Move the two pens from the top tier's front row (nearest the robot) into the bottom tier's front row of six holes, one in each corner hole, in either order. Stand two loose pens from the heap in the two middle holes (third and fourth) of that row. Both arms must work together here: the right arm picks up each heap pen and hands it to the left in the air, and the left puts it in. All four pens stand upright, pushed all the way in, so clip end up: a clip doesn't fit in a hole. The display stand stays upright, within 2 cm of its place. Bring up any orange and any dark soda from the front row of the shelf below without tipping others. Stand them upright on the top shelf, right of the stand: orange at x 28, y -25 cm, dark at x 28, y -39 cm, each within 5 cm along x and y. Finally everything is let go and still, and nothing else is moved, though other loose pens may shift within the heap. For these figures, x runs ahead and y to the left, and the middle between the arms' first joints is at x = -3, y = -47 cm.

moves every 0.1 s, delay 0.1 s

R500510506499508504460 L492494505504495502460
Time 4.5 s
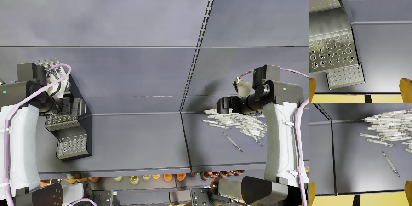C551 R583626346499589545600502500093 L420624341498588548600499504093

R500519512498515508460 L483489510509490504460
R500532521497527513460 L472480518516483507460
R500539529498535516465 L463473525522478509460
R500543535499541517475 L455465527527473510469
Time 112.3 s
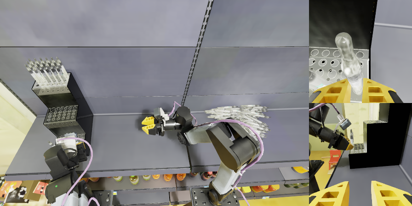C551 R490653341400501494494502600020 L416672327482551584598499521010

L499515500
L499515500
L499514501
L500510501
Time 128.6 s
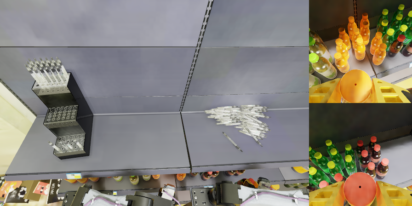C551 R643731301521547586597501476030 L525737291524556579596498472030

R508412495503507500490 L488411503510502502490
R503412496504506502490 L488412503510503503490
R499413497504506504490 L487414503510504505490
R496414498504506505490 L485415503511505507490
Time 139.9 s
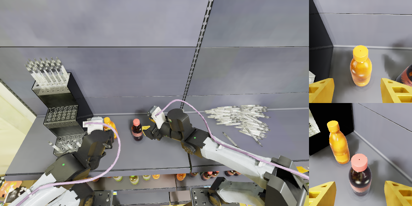C551 R494648341425543551556501583049 L448648334491546588600500510050

hold
hold
hold
hold
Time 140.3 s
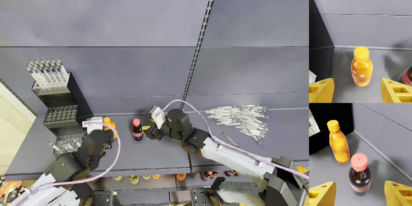C551 R495648341425543550556501583049 L448648334491546588599500510050

hold
hold
hold
hold
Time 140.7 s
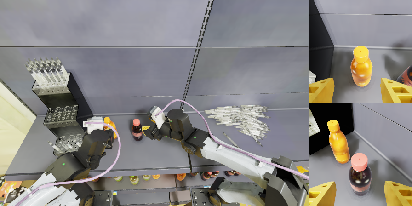C551 R495648341425543550556500583049 L448648334491546588599500510050

hold
hold
hold
hold
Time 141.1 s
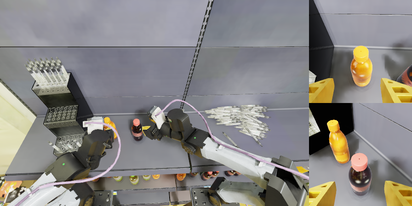C551 R495648341425543550556500583049 L448648334491546588599500510050

hold
hold
hold
hold
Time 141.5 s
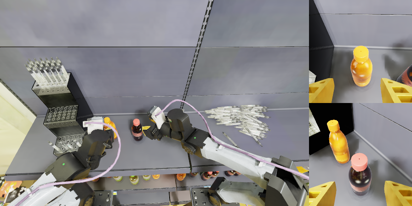C551 R495648341425543550556500583049 L448648334491546588599500510050

hold
hold
hold
hold
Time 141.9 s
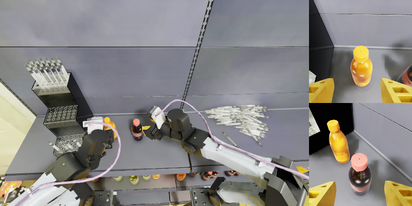C551 R495648341425543550556500583049 L448648334491546588599500510050

done
